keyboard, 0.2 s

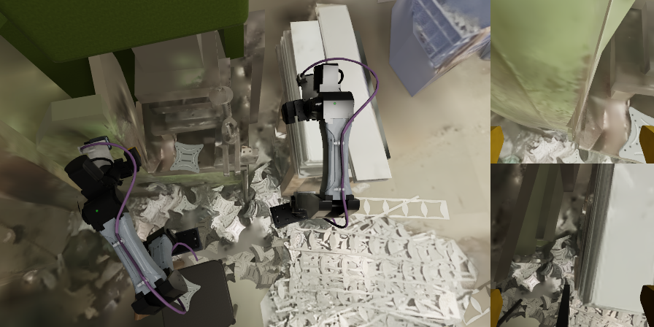R 182 748 423, -12 89 44, 97 1 24, 93. L -396 759 275, -22 57 79, 96 -2 29, 93. Camera 1748, 0 95 31, 100 0 0

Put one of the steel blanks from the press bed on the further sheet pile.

R> a1 f1 s3 k1 e2 L> a2 f1 s4 k1 j1
